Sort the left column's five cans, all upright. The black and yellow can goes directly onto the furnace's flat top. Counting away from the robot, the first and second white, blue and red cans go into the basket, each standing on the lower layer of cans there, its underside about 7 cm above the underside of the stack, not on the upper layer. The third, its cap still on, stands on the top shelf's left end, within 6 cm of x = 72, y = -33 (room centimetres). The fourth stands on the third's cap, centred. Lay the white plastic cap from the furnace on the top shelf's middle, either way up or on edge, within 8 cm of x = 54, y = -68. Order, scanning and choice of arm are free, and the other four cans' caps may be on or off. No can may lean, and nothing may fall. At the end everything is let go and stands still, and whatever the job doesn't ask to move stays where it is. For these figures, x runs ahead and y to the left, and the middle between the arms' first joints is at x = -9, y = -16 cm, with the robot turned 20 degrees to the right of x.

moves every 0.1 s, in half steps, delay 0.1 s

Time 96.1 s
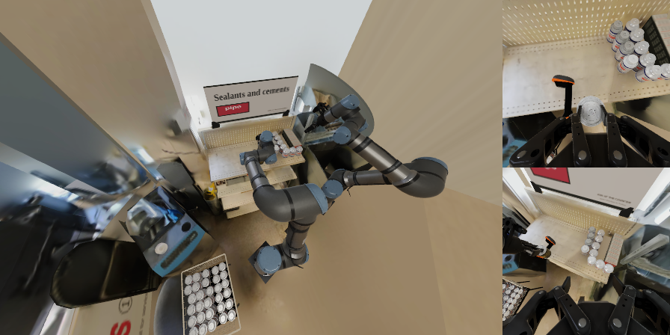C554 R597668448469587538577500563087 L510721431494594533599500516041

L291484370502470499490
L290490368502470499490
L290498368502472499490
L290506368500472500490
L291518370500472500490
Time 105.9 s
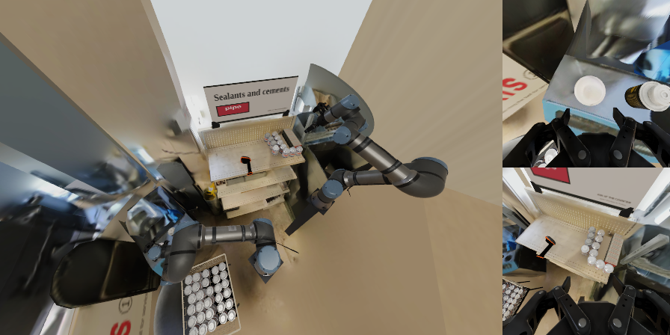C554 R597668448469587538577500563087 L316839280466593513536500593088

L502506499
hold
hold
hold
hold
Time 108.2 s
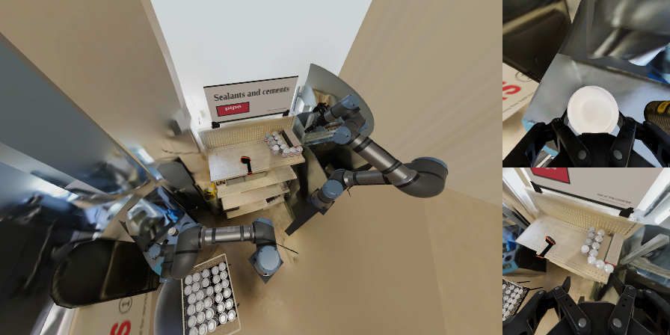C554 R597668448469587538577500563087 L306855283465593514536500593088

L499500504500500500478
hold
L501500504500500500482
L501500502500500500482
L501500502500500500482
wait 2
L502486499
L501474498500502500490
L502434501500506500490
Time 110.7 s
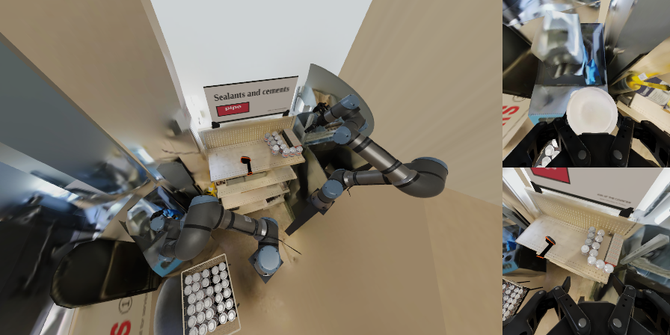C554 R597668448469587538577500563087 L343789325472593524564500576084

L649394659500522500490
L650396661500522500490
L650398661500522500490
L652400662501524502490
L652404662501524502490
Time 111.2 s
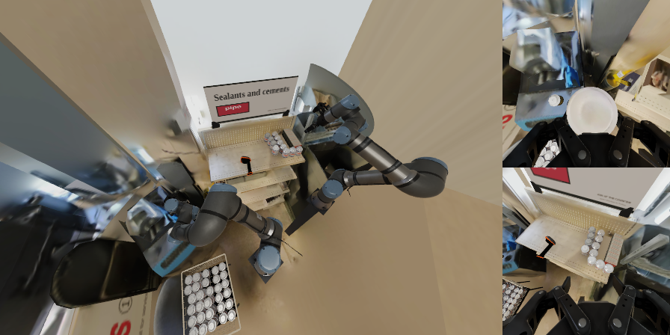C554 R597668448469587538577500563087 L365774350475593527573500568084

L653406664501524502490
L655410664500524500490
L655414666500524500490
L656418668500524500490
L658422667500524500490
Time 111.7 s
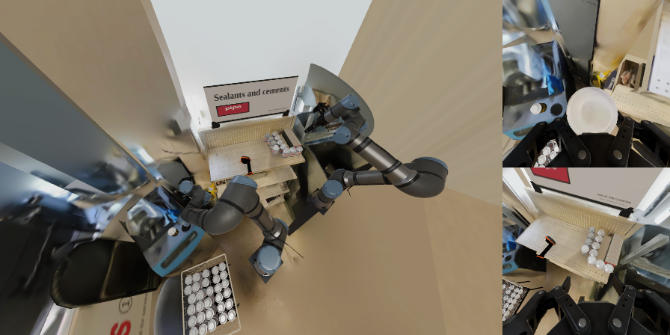C554 R597668448469587538577500563087 L388761375479593530581500559084

L657424670500522500490
L657428671500522500490
L657432671500522500490
L658436673501522502490
L660440673501522502490
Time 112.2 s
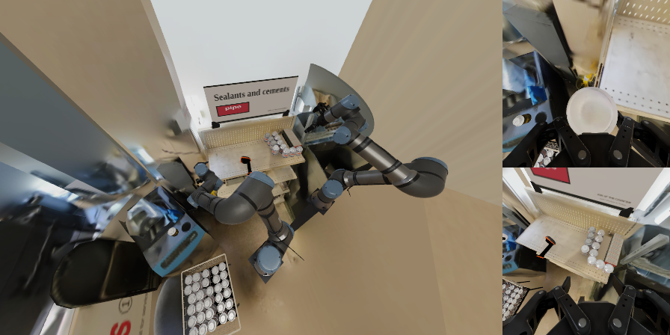C554 R597668448469587538577500563087 L412751401482593532587500549084

L660444675502522501490
L662450674502522499490
L662456674500522500490
L663460676500522500490
L663464676500522500490
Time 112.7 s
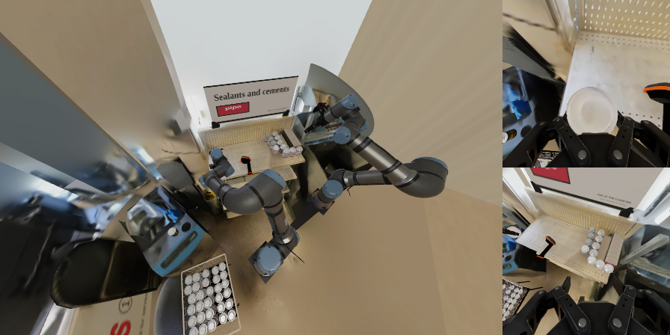C554 R597668448469587538577500563087 L436743427486593534592500538084

L663468678500522500490
L665472677500522500490
L665476677500522500490
L665478677500522500490
L665484677500524500490
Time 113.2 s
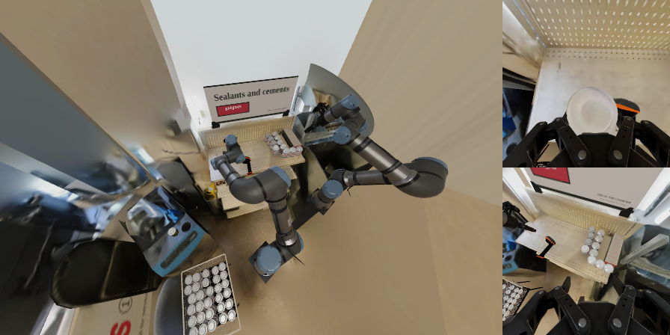C554 R597668448469587538577500563087 L461739454490593536596500527084

L665488677500524500490
L665506675500526500490
L663520676500528500490
L655554666500526500490
L649584657500522500490
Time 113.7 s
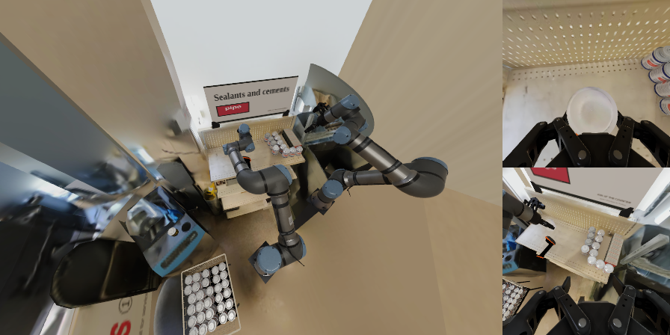C554 R597668448469587538577500563087 L485739481495593537599500514084

L623614629500516500490
L599636604500510500490
L568638571
L544634547
L525610528
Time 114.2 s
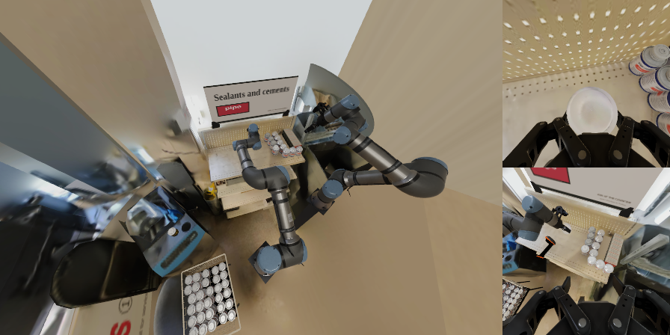C554 R597668448469587538577500563087 L501758497498593536600500507084

L513590515
L505568509
L501552504
L501534502
L500522500
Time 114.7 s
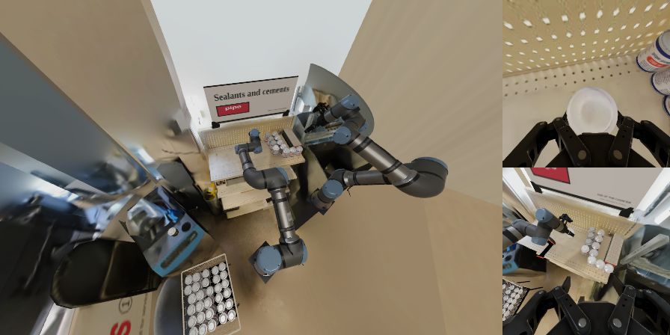C554 R597668448469587538577500563087 L503769499498593537600500507084

L500512500
L500506500
hold
hold
hold
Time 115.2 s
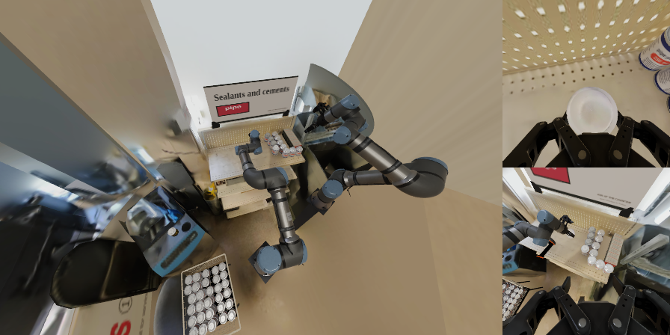C554 R597668448469587538577500563087 L503771499498593537600500507084

L498500501500500500514
hold
hold
hold
hold
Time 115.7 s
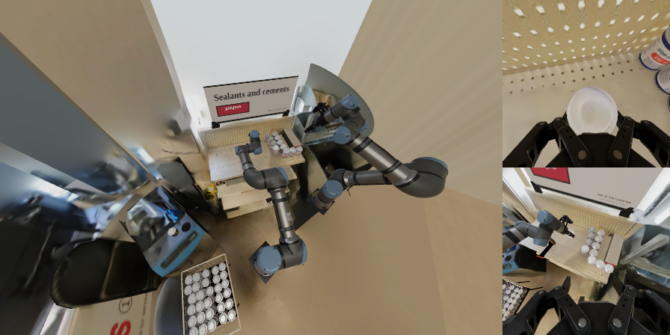C554 R597668448469587538577500563087 L503771499498593537600500507088

hold
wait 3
L500486500
L500474500500502500500
L504434499500506500500
L508396500500508500500
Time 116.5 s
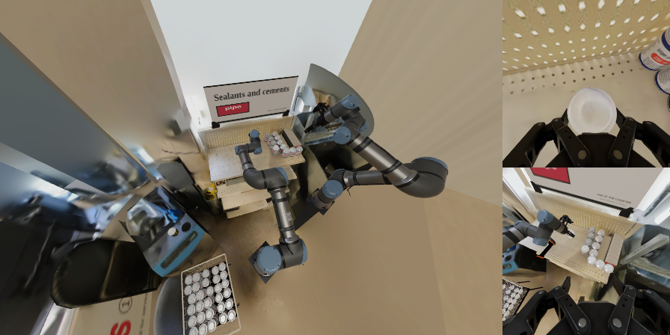C554 R597668448469587538577500563087 L503770499498593536600500507087

L551368490500514500500
L593352482500516500500
L642360473498520501487
L680374466498522501487
L703396461498524501480
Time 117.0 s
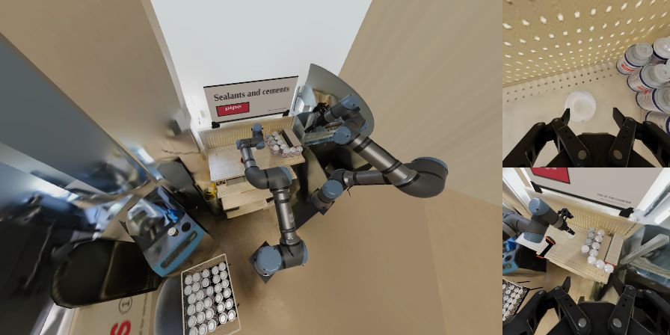C554 R597668448469587538577500563087 L514750497501593536600500499087

L715410457498524501480
L709430457498524501480
L699446460496524501485
L671470464498518501489
L646490470498512501492
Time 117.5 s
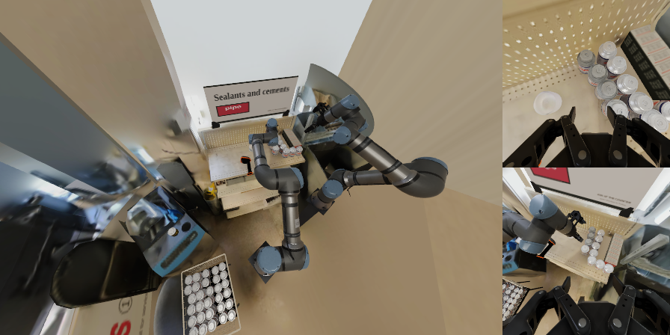C554 R597668448469587538577500563087 L544740491505594534599500487063

L606504478500506500500
L573516484
L543514491
L524510495
L514504498
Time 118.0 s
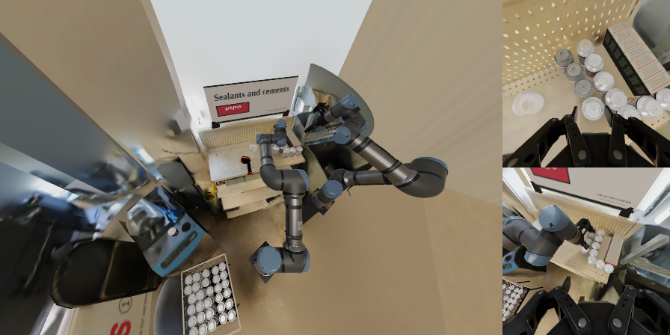C554 R597668448469587538577500563087 L557741489506594534599500484059

L508500498
L506498498
L502496499
L500496500
hold
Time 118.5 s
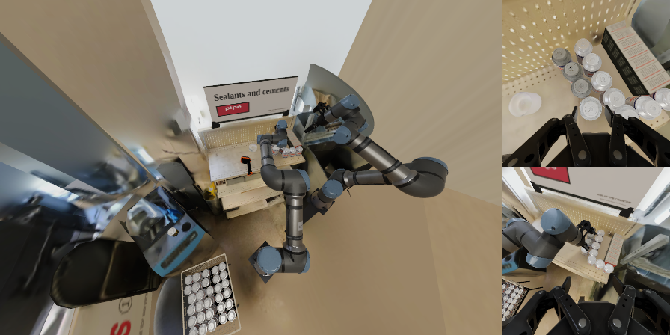C554 R597668448469587538577500563087 L558741489506594534599500484059

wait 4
L500510500
L499518498
L501536498
L501552496
L501564498
L501572498
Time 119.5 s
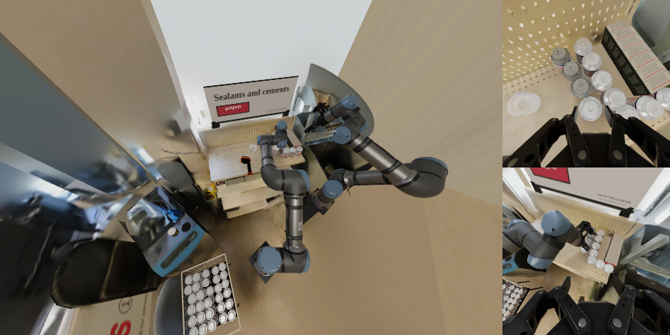C554 R597668448469587538577500563087 L558745488506594534599500484059

L501564498
L501554498
L501540498
L502528499
L502518499498500501467
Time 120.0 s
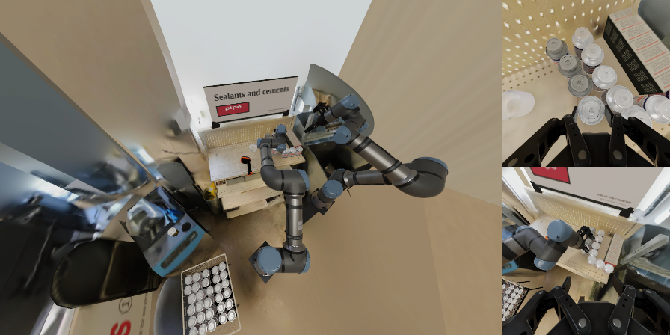C554 R597668448469587538577500563087 L558752488506594534599500484059

L502512499498500501467
L502508499498500501467
L502506499
L502504499500500500478
L502504499500500500485
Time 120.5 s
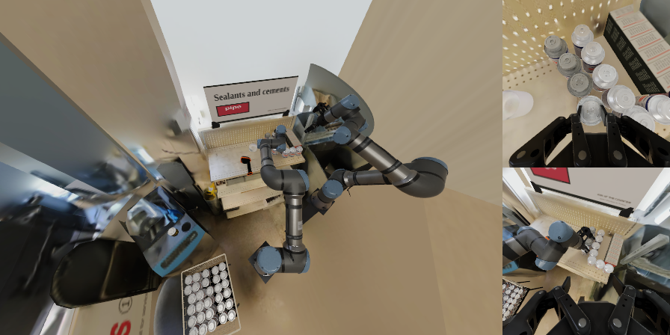C554 R597668448469587538577500563087 L558753488505594534599500484041

L501504498500500500485
L501504498500500500485
L501504498
L499504498
L499504498
L499504498
L499490498
L499476498498498499490
L496436495498492499490
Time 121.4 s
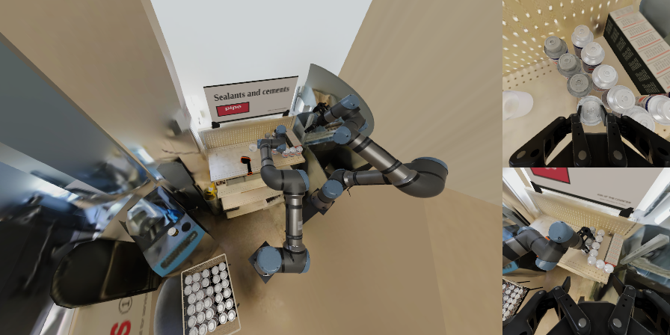C554 R597668448469587538577500563087 L558753488505594534599500484041

L492394494500488500490
L467346481502480499490
L444314467502474499490
L403318442502468499490
L367328422502464499490
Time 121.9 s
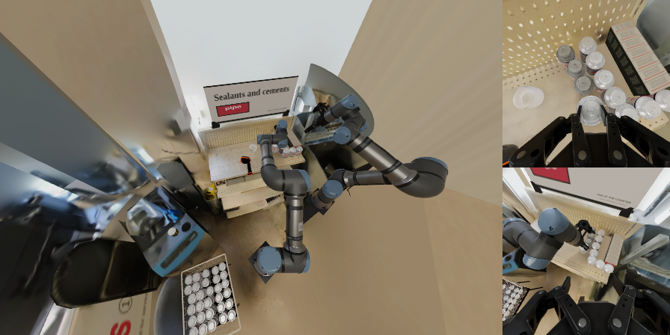C554 R597668448469587538577500563087 L554735485503594534600500493041

L338364401500462500490
L317396387500462500490
L303430376500464500490
L294456373502466501490
L291478370502468501490
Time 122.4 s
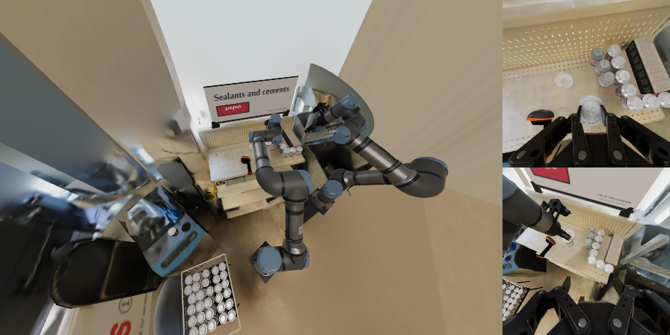C554 R597668448469587538577500563087 L529718470496594533599500512041

L288492368502470501490
L287502366502470499490
L287506366502470499490
L291510363502472499490
L293514363500472500490
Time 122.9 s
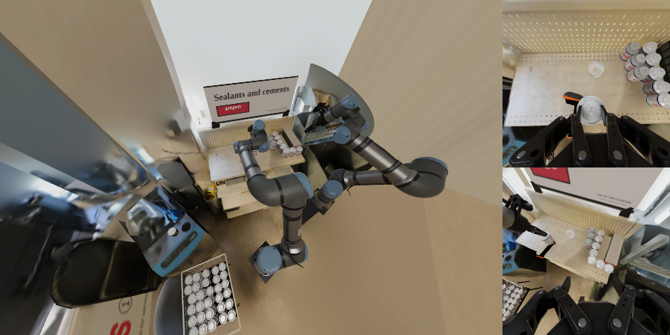C554 R597668448469587538577500563087 L497718450491594533596500528041

L299524357500472500490
L304532351500472500490
L312544344501470502490
L319552340502470501490
L331566332502470501490
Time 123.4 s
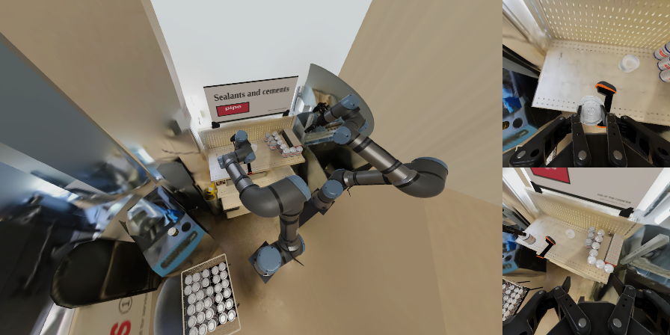C554 R597668448469587538577500563087 L467724429486594530591500542041

L340574327502472501490
L354586323502472499490
L363594320500472500490
L377604316500470500490
L384612314500468500490
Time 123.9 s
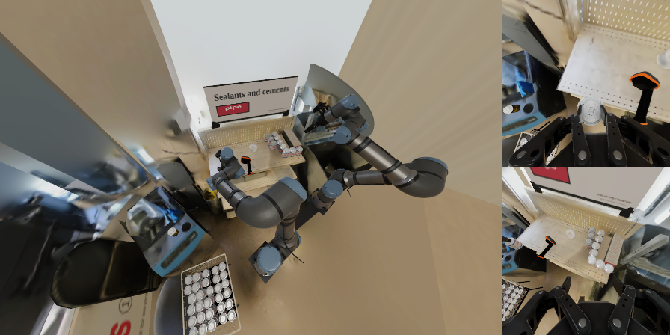C554 R597668448469587538577500563087 L444737402482594528584500555041

L396620312501466502490
L406626311501466502490
L417632310502466501490
L425638310502466501490
L436644311502466499490
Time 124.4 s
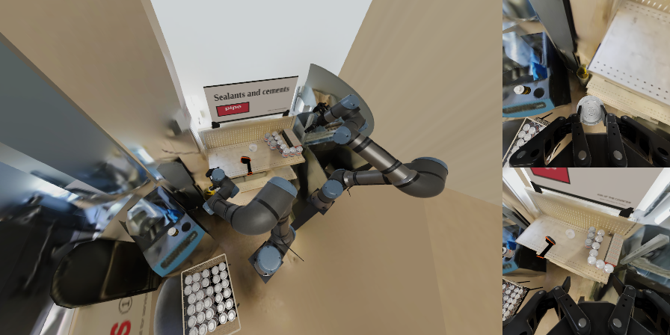C554 R597668448469587538577500563087 L429756374477594525573500569041

L444648310500466500490
L453650312500466500490
L459654312500466500490
L466656314500468500490
L472658314500468500490
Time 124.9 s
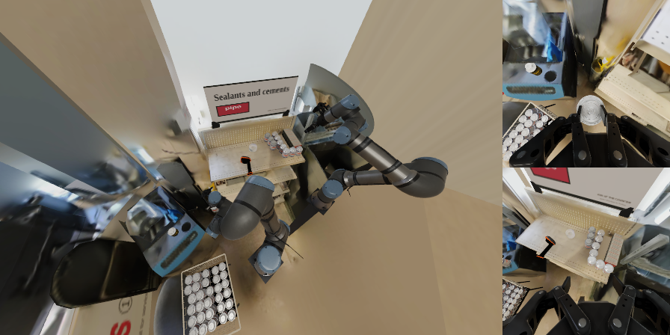C554 R597668448469587538577500563087 L421780346473594520560500580041

L479660316501470502490
L484662317501470502490
L488662318501470502490
L490664319500472500490
L493664320500472500490
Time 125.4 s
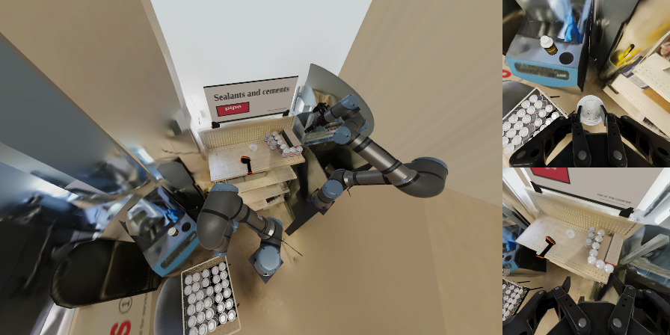C554 R597668448469587538577500563087 L417805318470594516546500589041

L495664320500472500490
L495666320500472500490
L495666320501472502490
L493666320501472502490
L495668320501472502490
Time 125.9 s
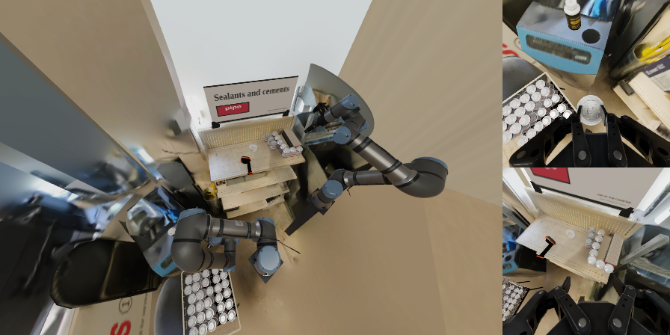C554 R597668448469587538577500563087 L416830291468594511533500594041

L495668320501472502490
L495668320501472502490
L495670321500470500490
L494670322500470500490
L494672324500466500490
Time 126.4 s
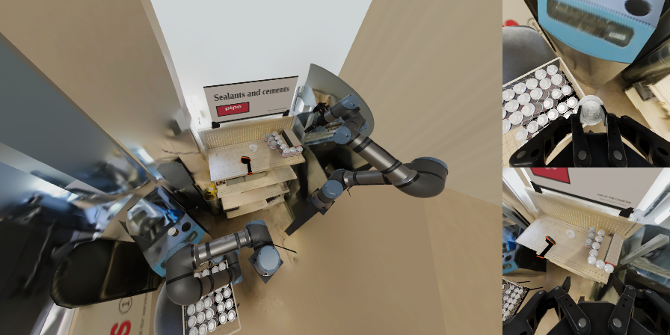C554 R597668448469587538577500563087 L415856264467594507518500598041

L493672326500464500490
L495666340500470500490
L495658353500476500490
L497640380501484502490
L497624403501490502490
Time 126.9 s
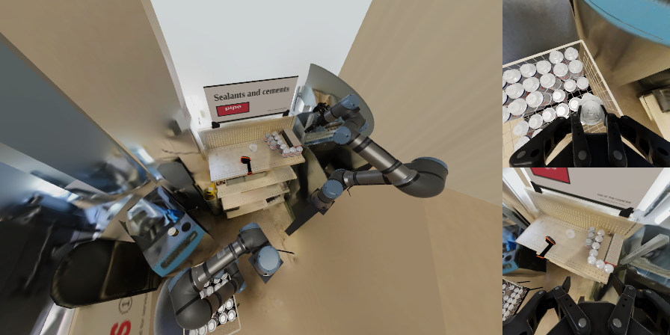C554 R597668448469587538577500563087 L414881240466594501503500600041

L498596432
L499572454
L498546473
L497526484
L497514490
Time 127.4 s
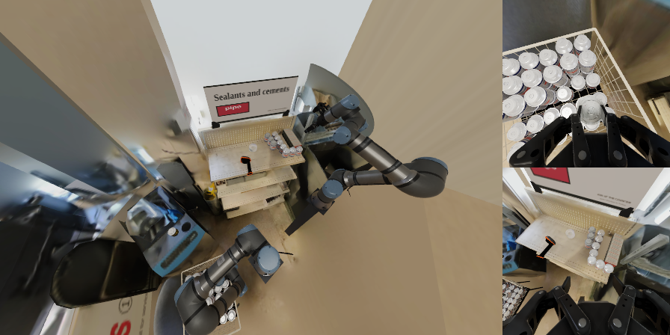C554 R597668448469587538577500563087 L414893232466594501501499600041

L498506494
L499502496
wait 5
L498510492
L498522486
L497548478
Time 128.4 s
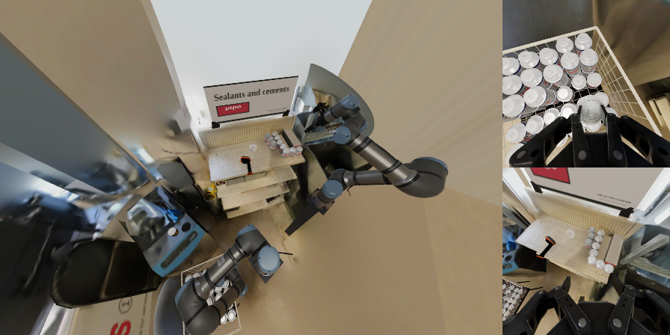C554 R597668448469587538577500563087 L414895231465594501500500600041

L498570473
L497576478
L499574484
L500562492
L501552496
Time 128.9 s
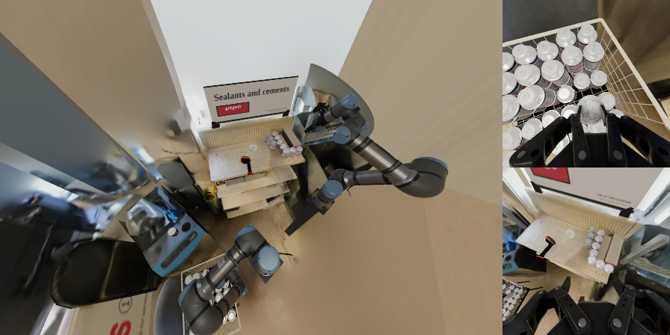C554 R597668448469587538577500563087 L413904228465594501500500600041

L502536499
L502522499
L501512502
L501506502
L502506501
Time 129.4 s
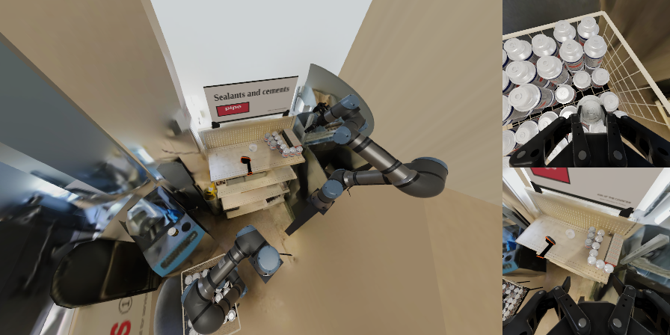C554 R597668448469587538577500563087 L413908227465594501501500600041

L502504501
L504504501
L505504503
L505504503499500498518
L505504503499500498518
L505504503499500498518
L505504503499500498518
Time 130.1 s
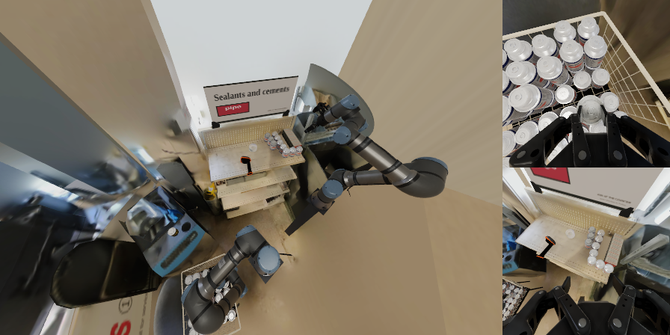C554 R597668448469587538577500563087 L413908227465594500500500600044

L503502503499500498516
hold
hold
hold
hold
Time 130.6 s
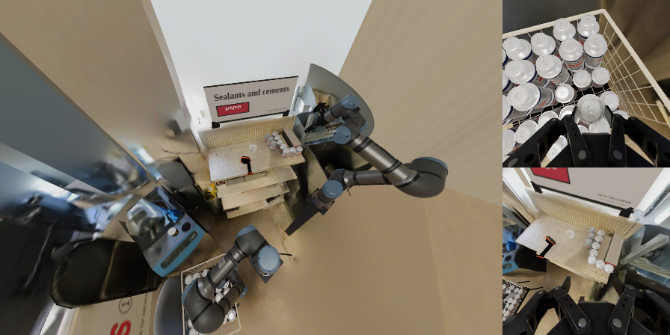C554 R597668448469587538577500563087 L413909228466594500500500600060

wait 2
L499486498500502500500
L499472498500504500500
L500438515501506502500
L502408533501508502500
L505372565501514502500
L507346598501522502500
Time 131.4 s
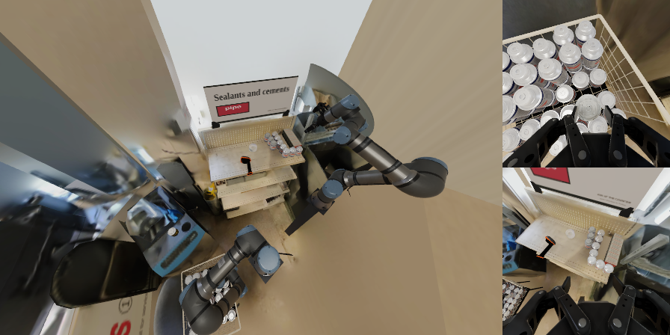C554 R597668448469587538577500563087 L414901230466594501503500600060

L511330624501530502500
L512322641503536503500
L515318650503538503500
L515318657503538503500
L516318660502536501500
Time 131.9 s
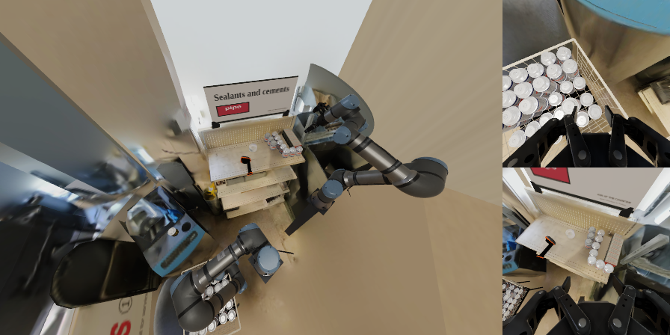C554 R597668448469587538577500563087 L415875250466594508520499598060

L516318662502536501500
L517318664502534501500
L517320664502534501500
L519320664503534503500
L519322666502532501500
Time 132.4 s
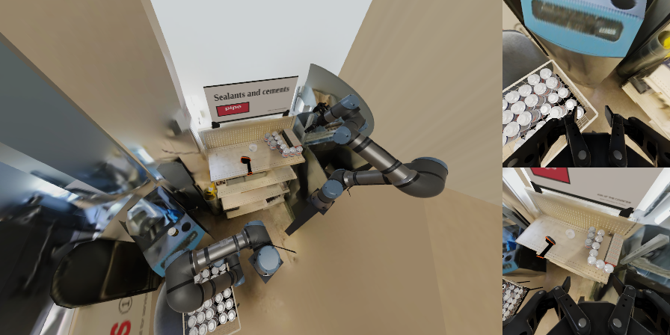C554 R597668448469587538577500563087 L417848274467593516537498593060

L521322665502532501500
L519322666502532501500
L521322665502532501500
L521320665501534504500
L524322666501534504500
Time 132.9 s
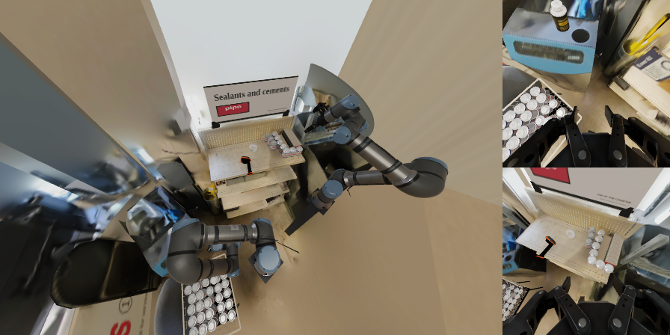C554 R597668448469587538577500563087 L420821299470593522553497585060

L526322666503534503500
L529326669502534501500
L533328670502534501500
L538330672502536501500
L539332674502536501500
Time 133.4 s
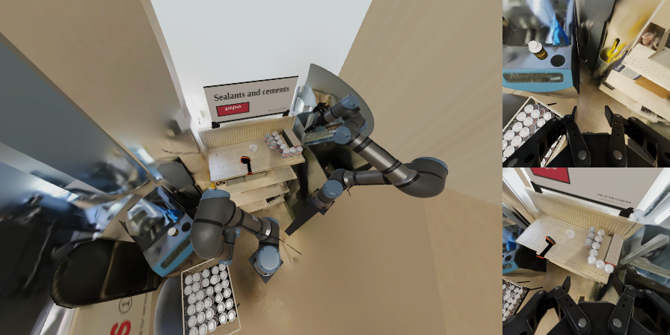C554 R597668448469587538577500563087 L424795325474592528567497574060

L546336676502536501500
L551338679503538503500
L558344681503538503500
L563346684503540503500
L570354686503540503500
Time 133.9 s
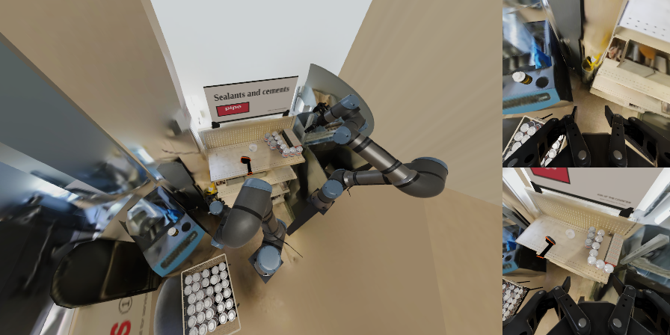C554 R597668448469587538577500563087 L431771351479592534580496560060

L576358688502540501500
L585366689502540501500
L592372689502540501500
L600382691502538501500
L607388691503536503500
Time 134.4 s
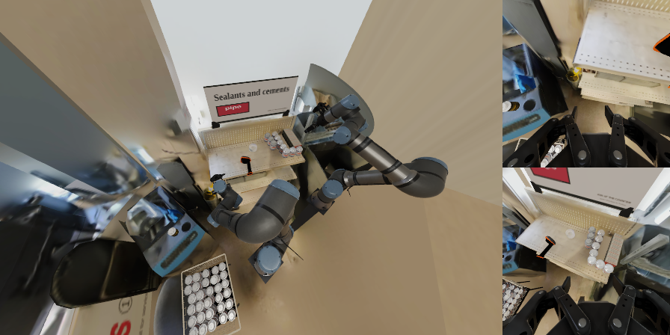C554 R597668448469587538577500563087 L443751380486591539591496541060

L616400693503534503500
L622408693503534503500
L630422690502534501500
L636432691502534501500
L645444688502534501500
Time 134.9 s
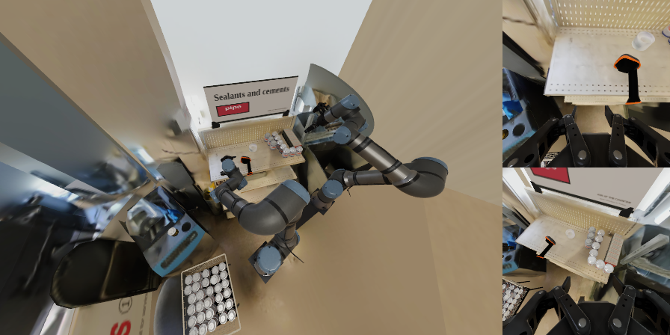C554 R597668448469587538577500563087 L460737409492590542597497524060

L651454686502534501500
L658466682502534501500
L664476680502534501500
L669488676502534501500
L672496673502534501500
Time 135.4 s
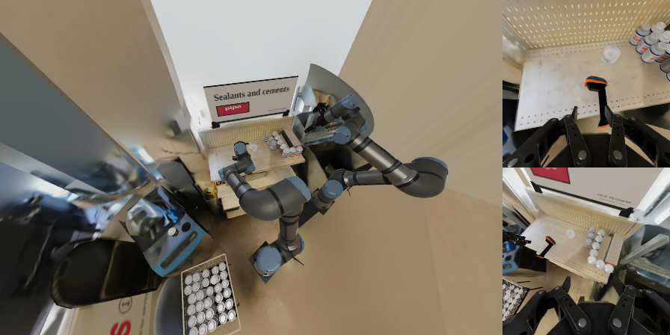C554 R597668448469587538577500563087 L484731436499590544600498507060

L676502670502534501500
L678506669502534501500
L678508669502532501500
L677508667502532501500
L677510667502534501500
